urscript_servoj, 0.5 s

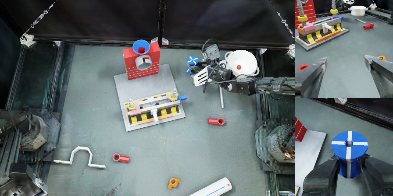R joints -37 8 47 33 -23 -14, 298 -137 70, 64 51 -58, 55 -83 -12, 24. L joints -53 44 -3 69 106 -138, -186 86 110, 88 -47 -7, -46 -88 5, 56. Camera -180 24 943, 36 2 -93, 5 -100 0
servoj([-0.6456, 0.1389, 0.8163, 0.5829, -0.3943, -0.2396]) # right
rq_move(153) # right
servoj([-0.9310, 0.7595, -0.0527, 1.2002, 1.8493, -2.4088]) # left
rq_move(18) # left

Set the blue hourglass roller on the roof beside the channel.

servoj([-0.6215, 0.0819, 0.6086, 0.4077, 0.0352, -0.2096]) # right
rq_move(255) # right
rq_move(14) # left
